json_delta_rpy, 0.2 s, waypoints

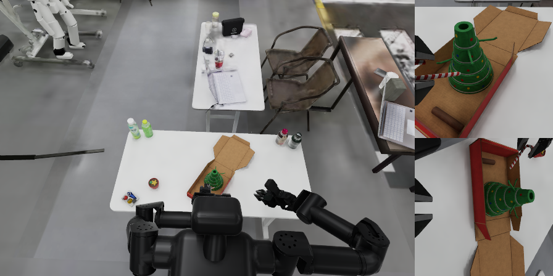R 343 -245 157, 41 58 -71, 82 -58 0, 15. L 363 27 158, 61 -9 -79, -79 -1 -61, 26. Camera -103 28 1376, 55 1 -84, 3 -100 1

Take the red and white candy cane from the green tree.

{"right": {"position": {"x": -0.2, "y": -0.7, "z": 0.1}, "grip": 0.15}, "left": {"position": {"x": -2.2, "y": 17.7, "z": -5.4}, "rotation": {"roll": -7.9, "pitch": 3.4, "yaw": 5.8}, "grip": 0.14}}
